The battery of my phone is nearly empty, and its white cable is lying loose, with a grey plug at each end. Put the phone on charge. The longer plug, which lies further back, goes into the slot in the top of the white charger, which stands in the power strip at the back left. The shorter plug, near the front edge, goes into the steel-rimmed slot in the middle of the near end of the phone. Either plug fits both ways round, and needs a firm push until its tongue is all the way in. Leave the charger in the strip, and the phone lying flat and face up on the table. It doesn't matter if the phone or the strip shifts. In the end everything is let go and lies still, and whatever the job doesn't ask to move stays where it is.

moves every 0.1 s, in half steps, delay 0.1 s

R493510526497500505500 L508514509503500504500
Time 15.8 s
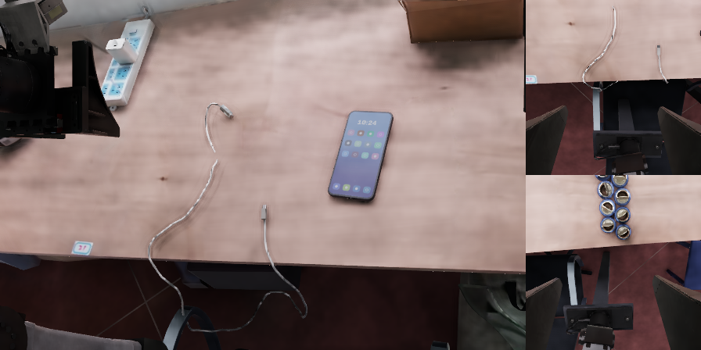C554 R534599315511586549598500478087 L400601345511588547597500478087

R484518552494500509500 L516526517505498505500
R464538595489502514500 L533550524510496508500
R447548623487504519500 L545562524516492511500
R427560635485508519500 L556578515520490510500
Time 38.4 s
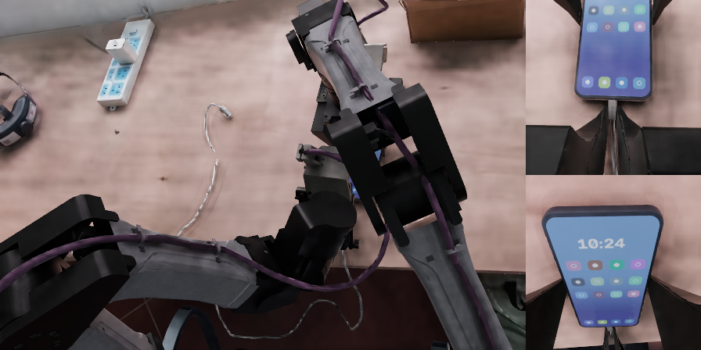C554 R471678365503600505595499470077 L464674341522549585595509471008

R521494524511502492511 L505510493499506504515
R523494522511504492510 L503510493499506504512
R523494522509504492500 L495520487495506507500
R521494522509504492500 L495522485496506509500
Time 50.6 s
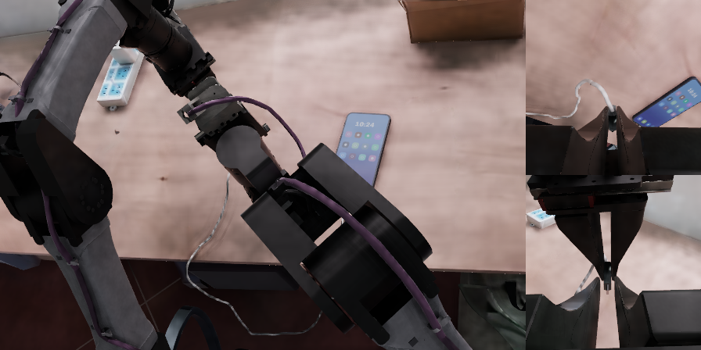C554 R423641376455489589589492545006 L422643381504598521589487544007

R502500500500502500495
R500500500500502500495
R502500500500502500495
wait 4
L500502500500500500516
L500500500500500500517
L498502500500500500513
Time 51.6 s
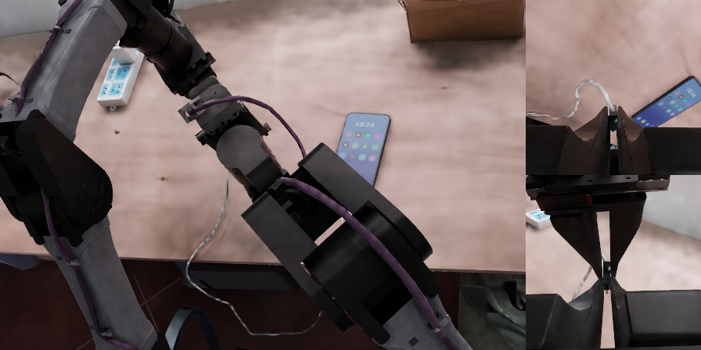C554 R425641376457489590590492542006 L422643381504598521589487544021

R493500497
R493500495
R493500495
R493500495
R493500495 L500494498
R493500497 L500488498498500500500
R495500497 L497470495496502499500
R496500499 L497452496495502497500
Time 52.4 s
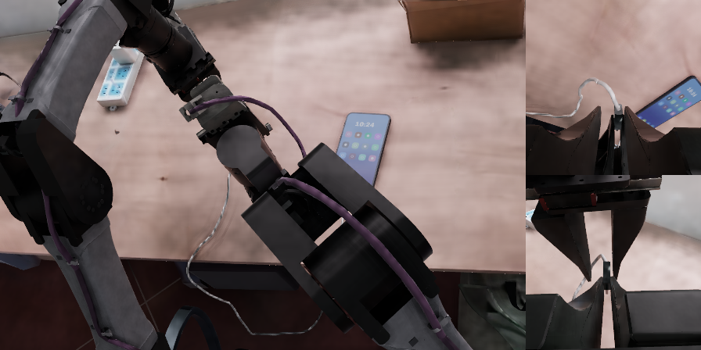C554 R424641376456489589590492543006 L422643380503598519589489544022

R498502498495498507495 L501442496497504495500
R502504500491498514495 L504440497498504492500
R504504501475494548495 L504458511505502495500
R509504504458490578495 L503476514504502497500
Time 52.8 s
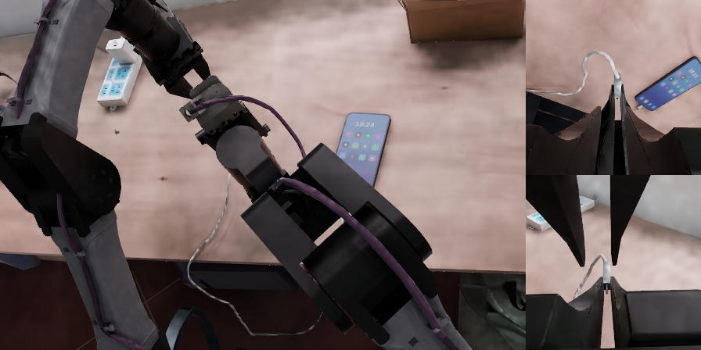C554 R423641376456489589590500544006 L422634377506599514590489543022

R511506504445486605495 L500488510
R508508500437482623495 L500494510
R501512494432480630495 L498496511
R498524490428478632495 L498494511
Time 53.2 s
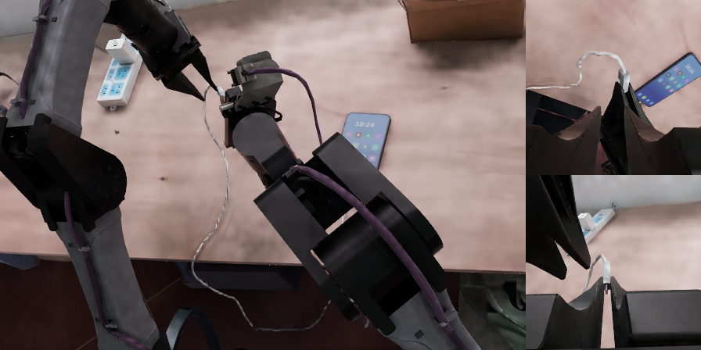C554 R426639379458488590572556541006 L422633378506599513590489543022

R498526488431478626495 L498494511
R498524490436478619495 L498496509
R500520490450484587495 L497498507
R500516492463488562495 L497498505
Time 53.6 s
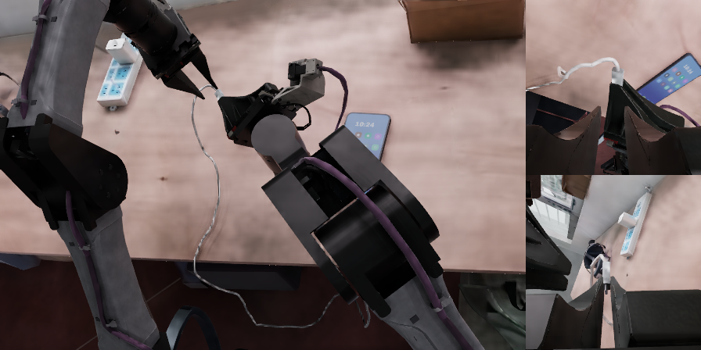C554 R425642378457490590523595522006 L422632378506599514590488542022

R500506492478492535495 L497498505
R503508493487494519495 L497500505
R503510495494496509495
R505512495495498505495
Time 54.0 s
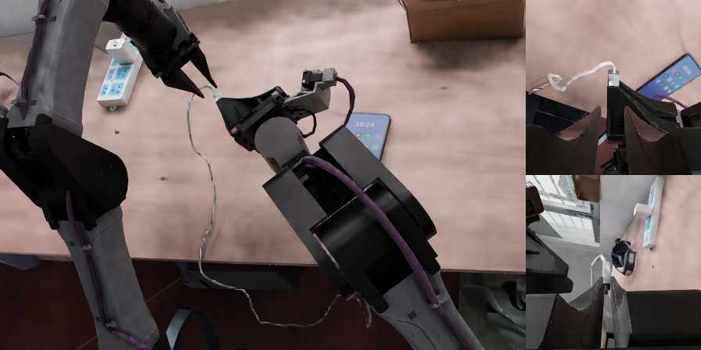C554 R425641378456490589508598515006 L422632379506599515590488542022

R505514495
R505514495
R505516497
R504514497
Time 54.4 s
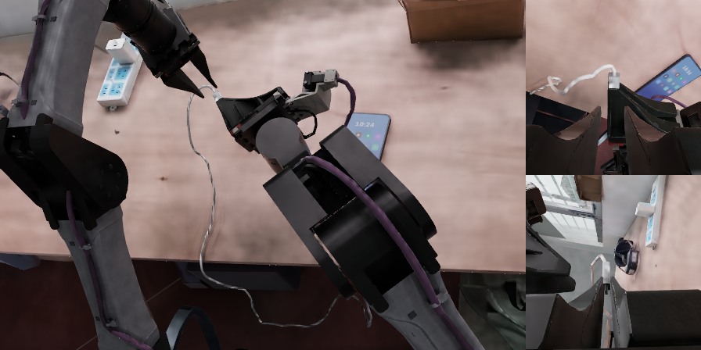C554 R425642377456490589507599514006 L422632379506599515590488542022

R502508498
hold
hold
hold
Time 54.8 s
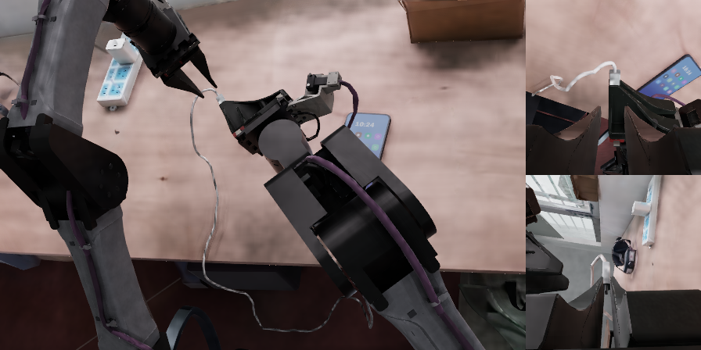C554 R425643377455491589507599513006 L422632379506599515590488542022

L499512504
L498524511
L497538505
L497544496492500502500
L498542492492500502500
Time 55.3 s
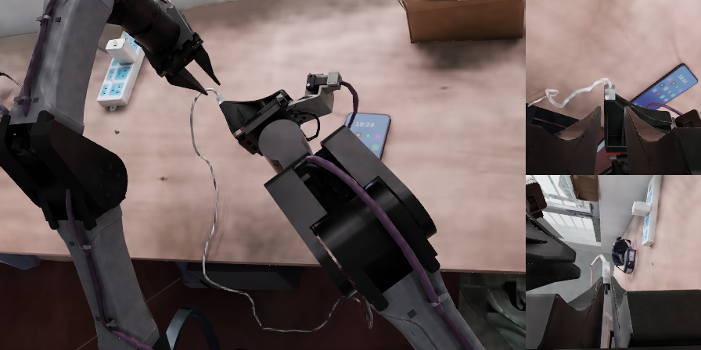C554 R425643377455491589507599513006 L422637382507598517590487542022

L500536492
L500532490
L500524488
R498490500 L500512490
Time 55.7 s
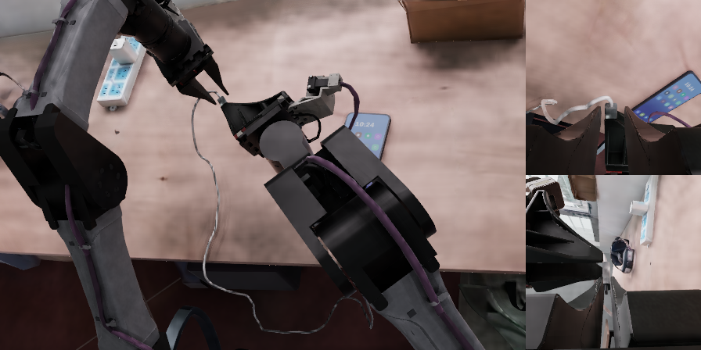C554 R426645377455493589508599512006 L422643383507599515590488543022

R498484500 L500506490
R498482502 L500500490
R498482502 L498496490
R498482502 L498494490
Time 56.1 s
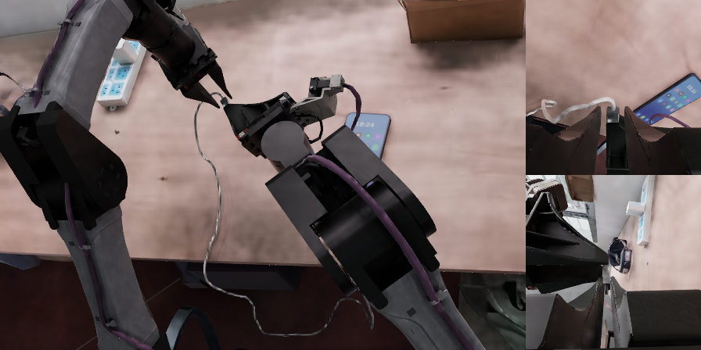C554 R426646377456493589508599512006 L423645382507599514590488543022

R498482502 L498494490
R498482502 L498494490
R498482502 L498492492
R498482502 L499492494
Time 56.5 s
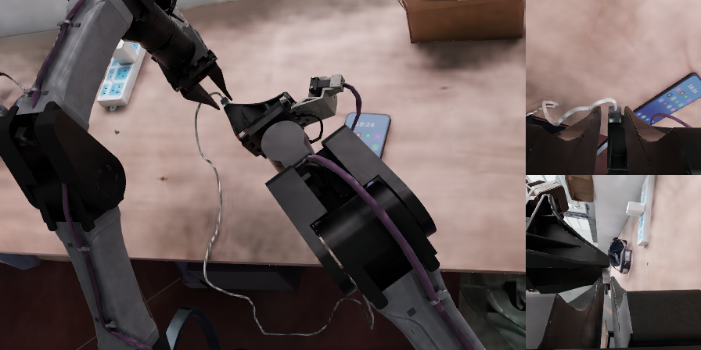C554 R426646377456493589508599512006 L423645382507599514590488543022

R498484502 L499494496
R498484502 L500494498
R498486502 L500494500
R500490500 L500496500
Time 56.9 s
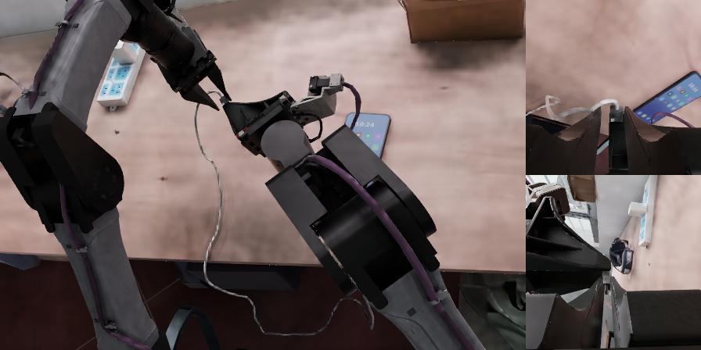C554 R426645378456492589508599513006 L422645381507599514590488543022

R500492500
R500492500
R500492500
R500492500
R500494500
R500496500
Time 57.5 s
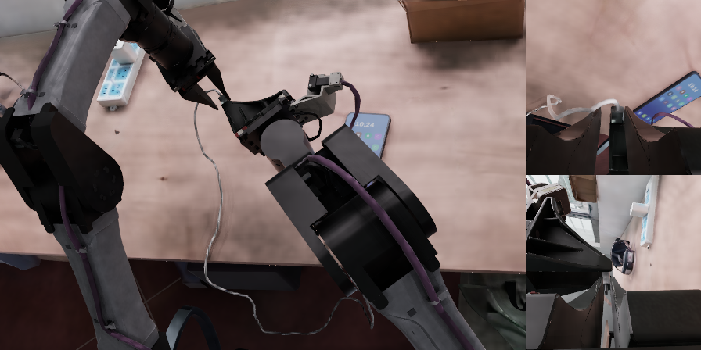C554 R426644378456492589507599513006 L422644381507599514590488543022

hold
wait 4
L502500502
L505502503
L505502503500500500492
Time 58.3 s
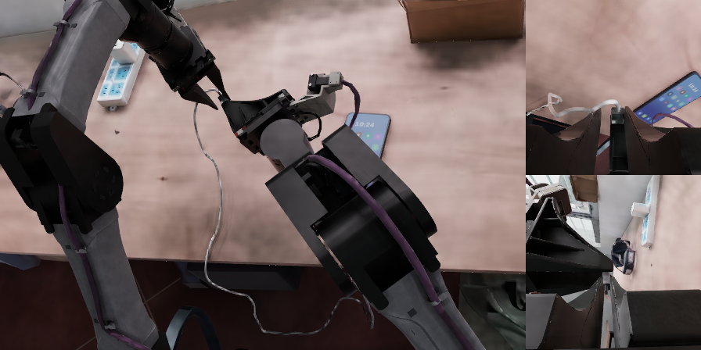C554 R426644378456491589507599513006 L422644381507599514590488543022

L503502504500500500492
L501502504500500500495
L501502504
L501502504
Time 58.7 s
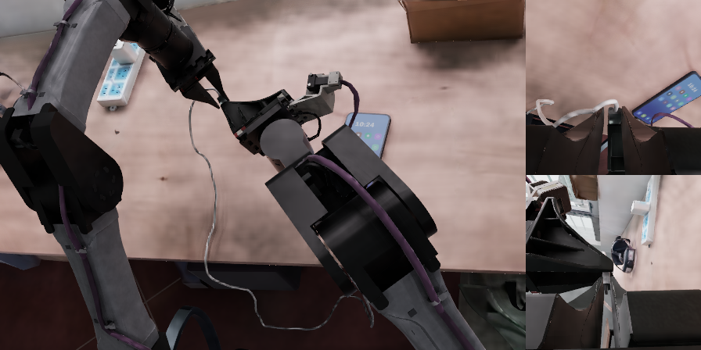C554 R426644377455491589507599513006 L422644381507599514590487543016

L501502504
L501502504500500500483
L501502504500500500483
L499506504500500502489
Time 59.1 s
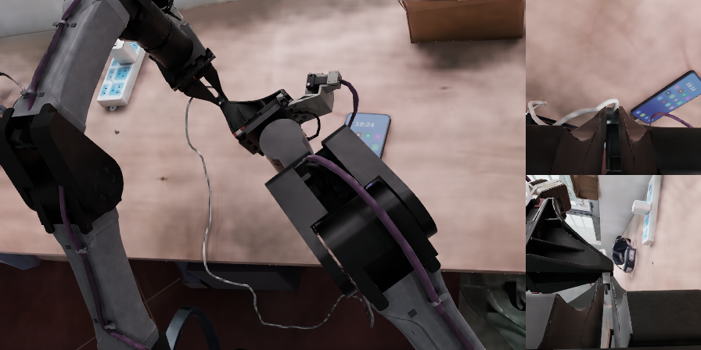C554 R425643377455491589507599514006 L423644381507599515589487543011

R502504502 L499506504500500502489
R502504502 L498506502498500500489
L498506502
R502504500 L498506502
R502506500500502498514 L500510502
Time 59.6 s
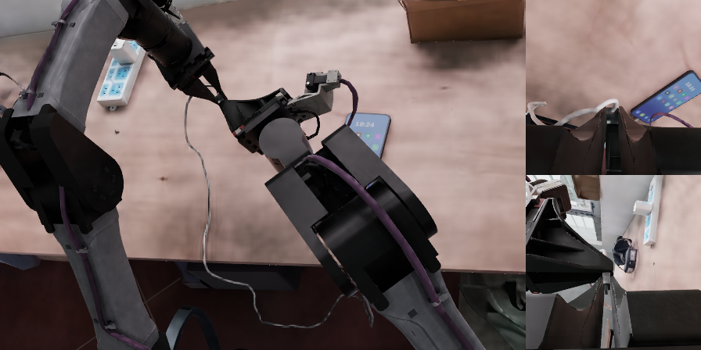C554 R425643377455491589507599514006 L423643382507599515589487543011

R502508500500500498514 L500510502
R502506500500500498511 L500508500
R500510498
R497510496
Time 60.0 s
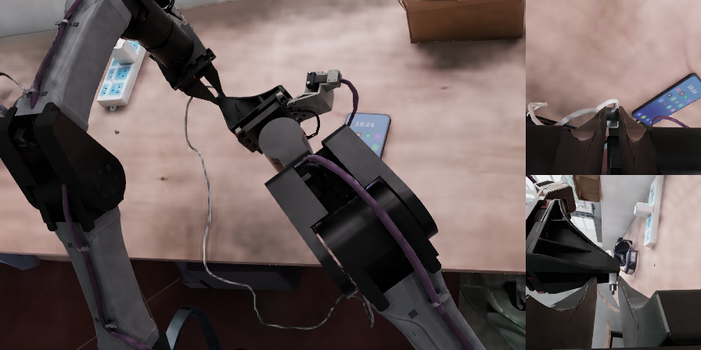C554 R426642378456490589507599514019 L422644382506599515590488543011

R500510498
R511514475
R523516451
R535512430502506479500 L496508523509502494490
R542506422504514458500 L489516547518502490490
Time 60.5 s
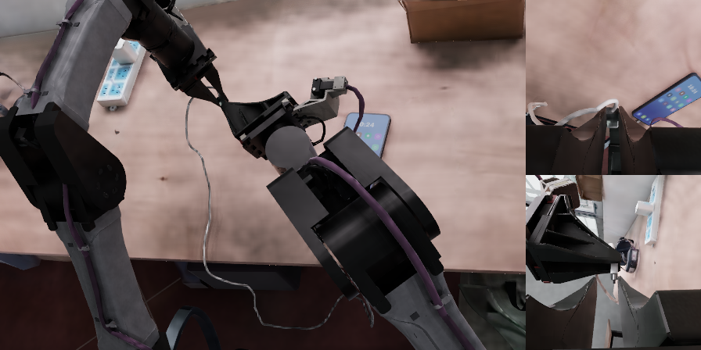C554 R429643372456490589508599515019 L423645384507598516590487542011

R532494445512520438500 L471526579529504484490
R519492472515524422500 L449540594535506481490
R514504489512522428500 L430540608545510481490
R516514491508518439500 L421542603547514482490
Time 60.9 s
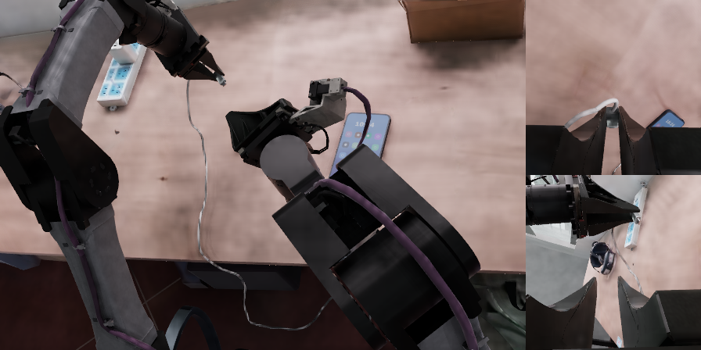C554 R433636366463495593538590520019 L415648405514588545588468536011

R515528493502512459500 L410534593551518488490
R509532494499506474500 L403528586556522493490
R505536493497502482500 L392518570559524501490
R500536490493500487500 L383512558561526508490
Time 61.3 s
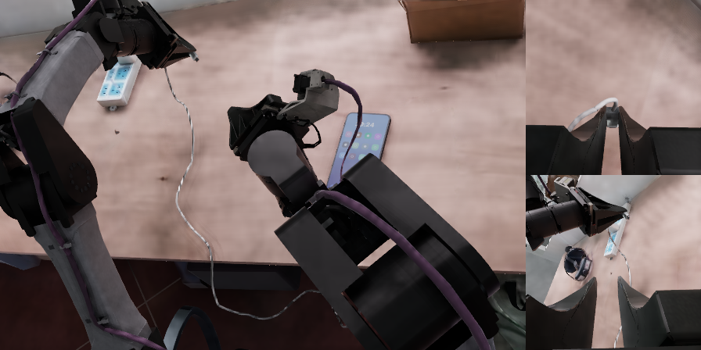C554 R435635366467496594551584521019 L396649426518563576588456516011

R500536490494500489500 L376504533563526518490
R500534490492500491500 L373496517564524526490
R498528492495500493500 L380494489560522533490
R497520495 L385490474557522540490
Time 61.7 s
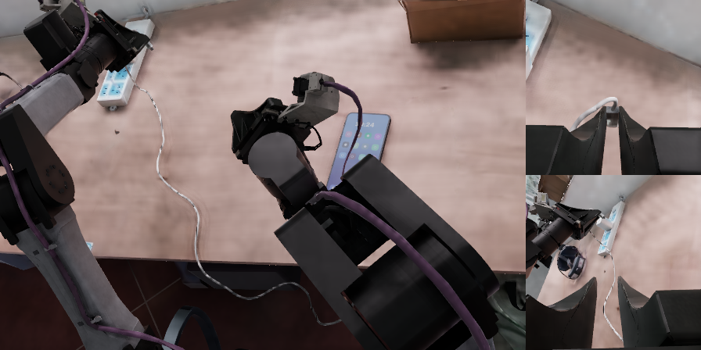C554 R435638365467499594554582520019 L370643435516526595594468493011

R499514496 L411496461547520540490
R500512498 L430500455536516538490
R500510500 L461508459522514528490
R500508500 L481510465514512522490
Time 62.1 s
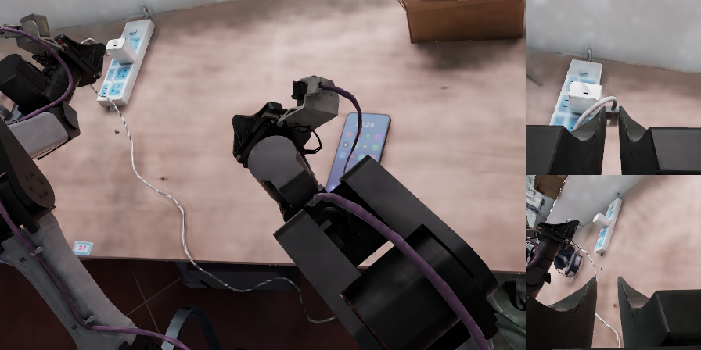C554 R435639365467500594554582519019 L353638430516502599598492484011

R498508500 L497514476507512513490
R498508500 L505518483499510506490
R498506500 L507520486496508503490
R500506500 L507516486496506501490
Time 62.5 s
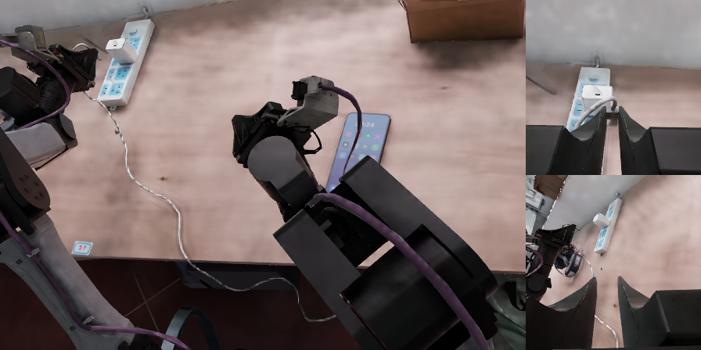C554 R435639365467500594554582519019 L352638429519499598598498481011

R500506502 L506516487
R500506502 L506516487
R500506502 L504510489
R500506500 L503502493
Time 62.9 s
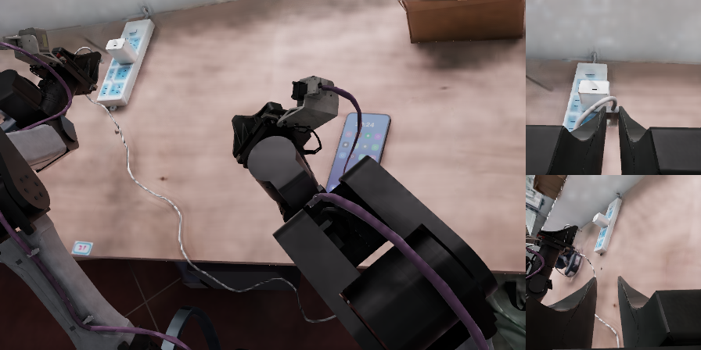C554 R435639365467500594554582519019 L353641428521501598598498479011

L501496496
L502492498
L500492500
L498490500
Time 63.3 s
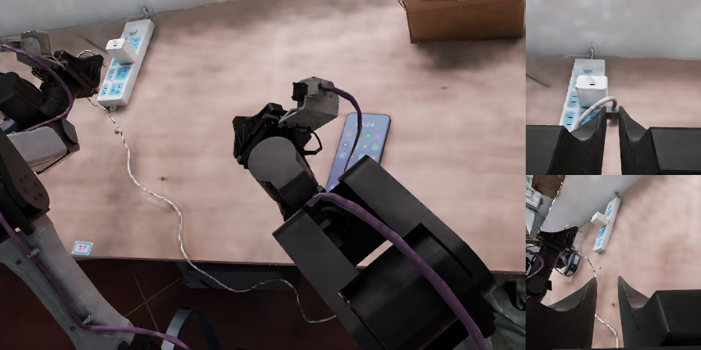C554 R435640365467500594555582519019 L353641427522501598598498478011

L500490500
L500490500
L500490500
L500490500
L500490500
L500490500
L500490500
L500492500
L500492500
L500492500
L500492500
L498492500
L500492500
L500494500
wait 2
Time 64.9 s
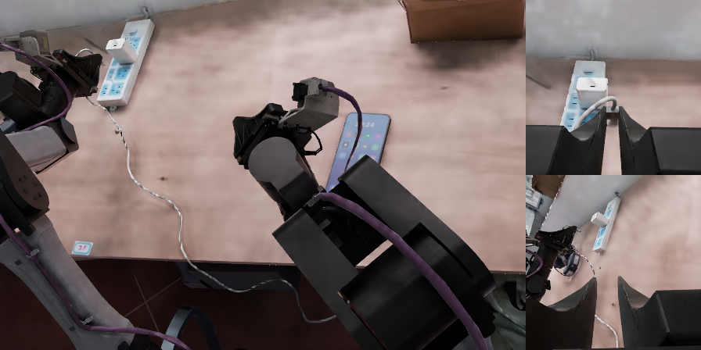C554 R435639365467500594555582519019 L353640427522501598598498478011

hold
hold
L496500519
L493500538
L491494559
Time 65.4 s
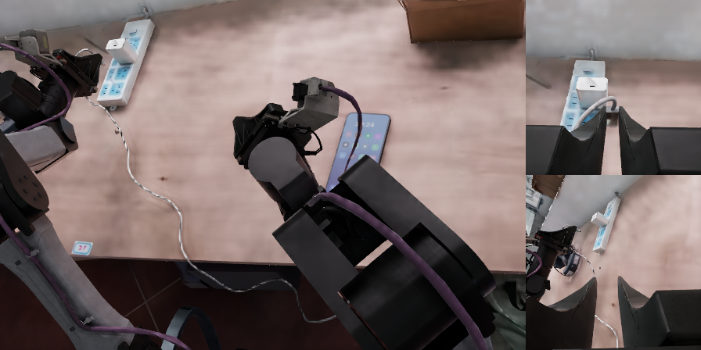C554 R435639365467500594555582519019 L353638428522501598598498478011

L492508571502502502490
L492538575
L497554576493502497490
L503550579493502497490
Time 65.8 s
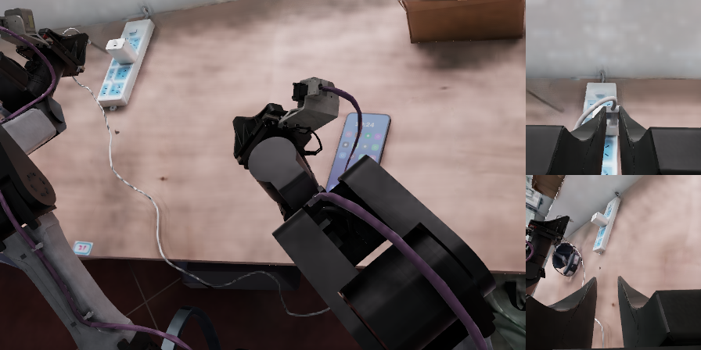C554 R435639365467500594555582519019 L348634438522499598598500478011

L507540578
L510546563
L511558547498502500490
L512574530
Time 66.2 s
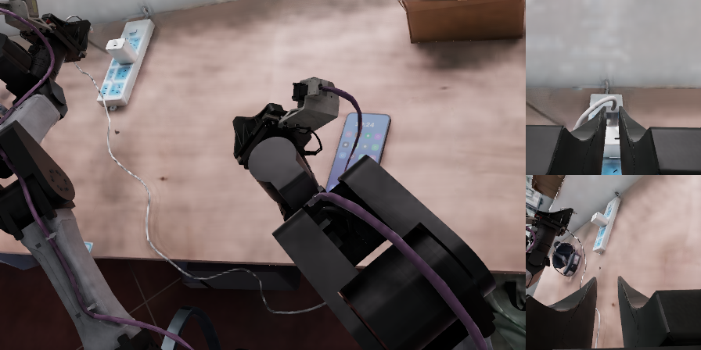C554 R435639365467500594555582519019 L347634447522498597598501478011

L513580522494502499490
L514570518494502499490
L513554516
L515542515
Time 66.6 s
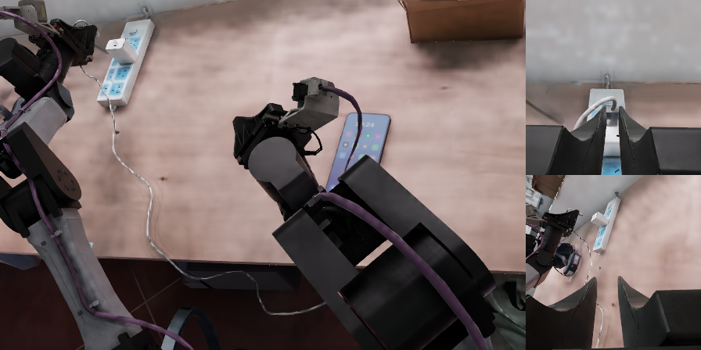C554 R435639365467500594555582519019 L347639448522500598598499478011

L515540515
L515540515
L515540515
L513540512
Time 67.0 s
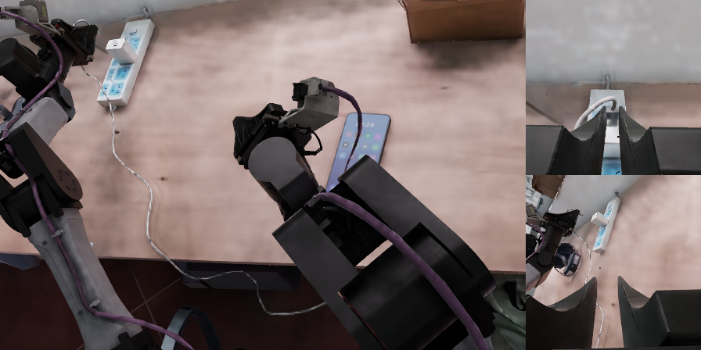C554 R435639365467500594555582519019 L348640449523499597597500477011

L510530508
L503512504
L498496502
L496490501
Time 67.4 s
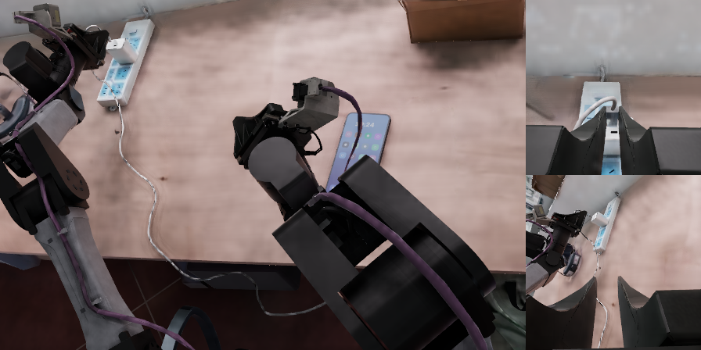C554 R435639365467500594555582519019 L349645450523501597597499477011

L498494500
hold
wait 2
L502500498502500500490
L505500497504500501490
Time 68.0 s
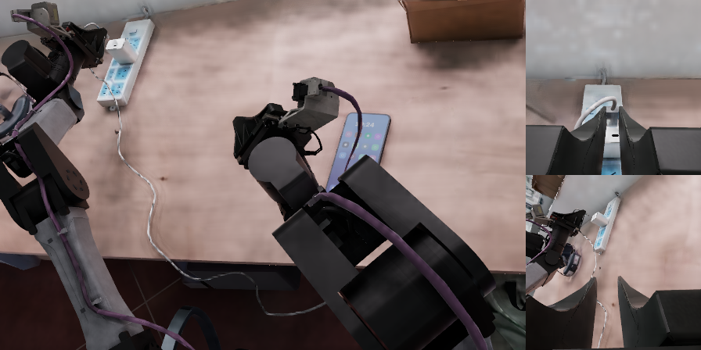C554 R435639365467500594555582519019 L349644450523500597597500477011

L505504495
L505516495
L505516495
L505512495
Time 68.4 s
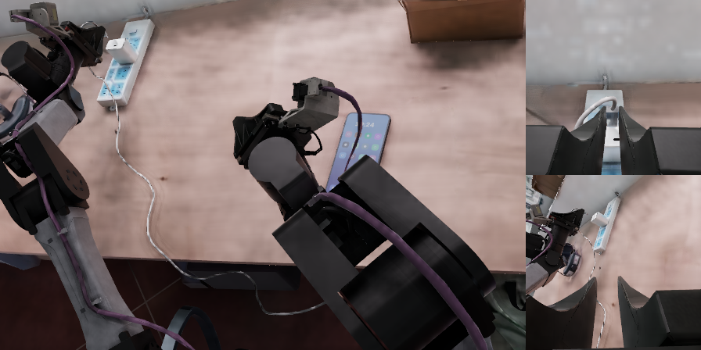C554 R435639365467500594555582519019 L349643450523497597597502477011

L505512495
L505508497
L504498499
L504492499
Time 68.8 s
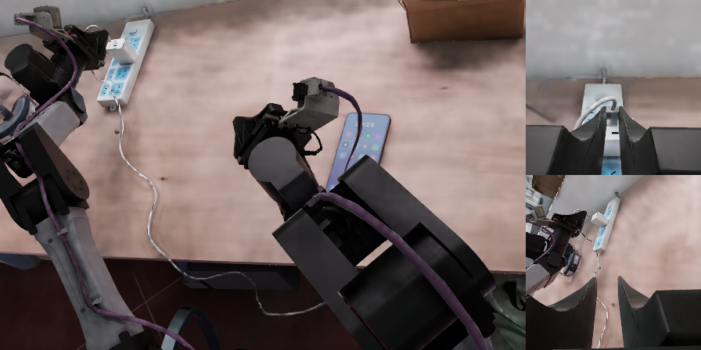C554 R435639365467500594555582519019 L349645449523499597597500477011

L502492500
L502492500
L502488500
L500488500
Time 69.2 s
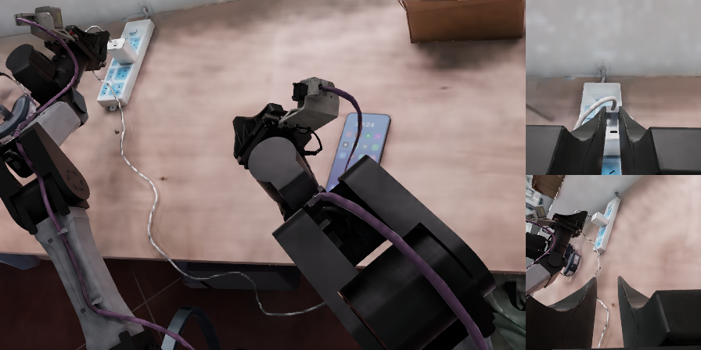C554 R435639365467500594555582519019 L350646449523500597597500477011

L500490500
L500488500
L500488500
L500488500
L500488500
L500490500
L500490500
L500490500
L500490500
L500490500
L500494500
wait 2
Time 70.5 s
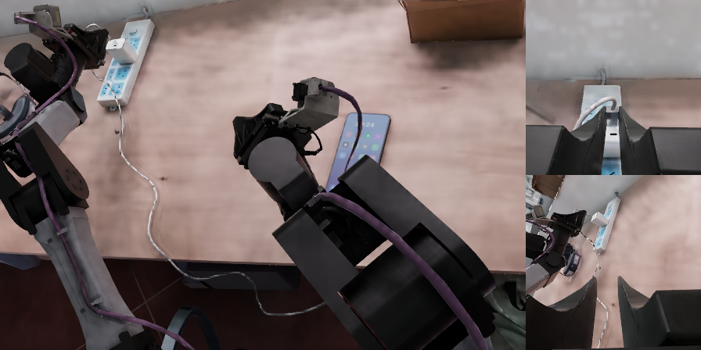C554 R435639365467500594555582519019 L350644449523499597597501477011

hold
L500504500
L500506498
L500510498
L502516498
L502520498
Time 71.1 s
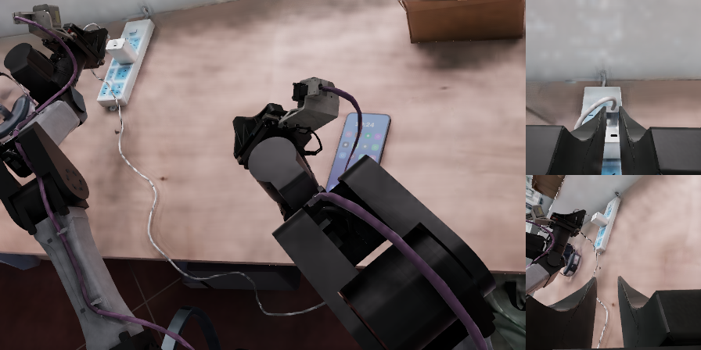C554 R435639365467500594555582519019 L350644449523498597597501477011

L500524498
L500524500
L500530500
L500534498
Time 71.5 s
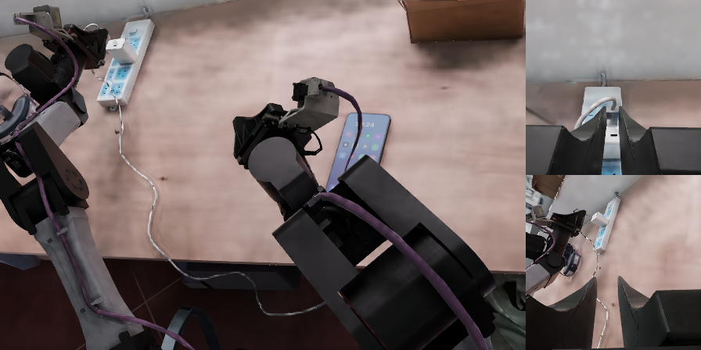C554 R435639365467500594555582519019 L350644449523497597597502477011

L500540498
L500546498
L500546498495500497490
L500548498493500497490
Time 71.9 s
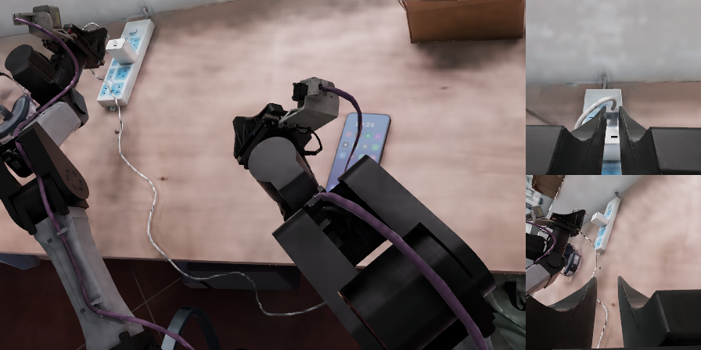C554 R435639365467500594555582519019 L350643449523495597597503477011

L500550498491500496490
L500550498491500496490
L500552500491500496490
L500550500491500496490
L500550500491500496490
L500548500491500496490
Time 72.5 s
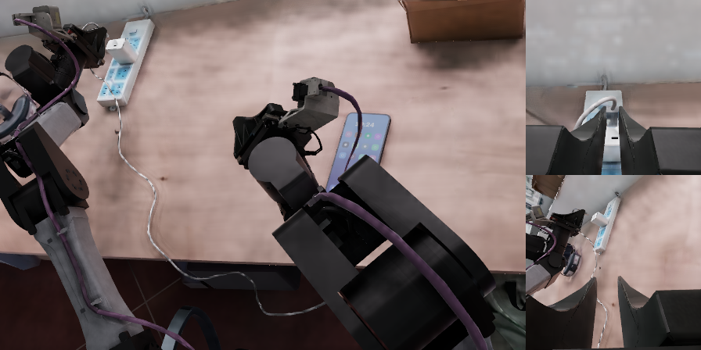C554 R435639365467500594555582519019 L350643449523495597597503477011

L500544500493500497490
L500534500
L500516498
L500506498
